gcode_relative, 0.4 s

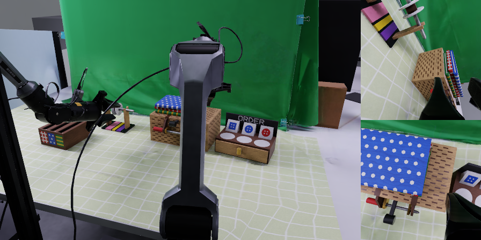R 498 -197 175, 51 7 -86, 14 -99 1, 0. L 404 104 139, 91 -33 -26, 11 -41 90, 41. Camera -370 -413 490, 87 31 -39, 34 -94 0

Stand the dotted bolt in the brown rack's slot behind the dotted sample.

T1 G91 G1 X41.8 Y13.0 Z0.7 A1.0 B-1.3 C-1.5 S0.0
T2 G91 G1 X21.8 Y-19.8 Z-3.0 A-7.6 B-1.7 C1.4 S40.0
